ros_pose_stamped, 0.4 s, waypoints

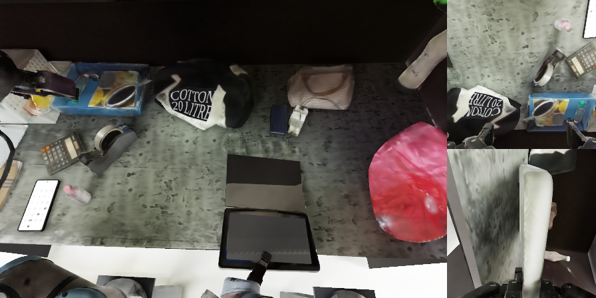R 138 -82 88, 85 -50 -18, 21 0 98, 16. L 378 356 429, 48 0 -88, 2 100 1, 87. Camera 85 14 774, 48 4 -88, 5 -100 -2
right_pose: {position: {x: 0.1376, y: -0.0821, z: 0.0877}, orientation: {x: 0.646, y: 0.414, z: 0.287, w: 0.574}}
right_gripper: {position: 0.0160}
left_pose: {position: {x: 0.3784, y: 0.3557, z: 0.4288}, orientation: {x: 0.012, y: 0.969, z: 0.001, w: 0.246}}
left_gripper: {position: 0.0874}

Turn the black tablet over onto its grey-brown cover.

right_pose: {position: {x: 0.1613, y: -0.0635, z: 0.2038}, orientation: {x: 0.746, y: 0.416, z: 0.122, w: 0.506}}
right_gripper: {position: 0.0000}
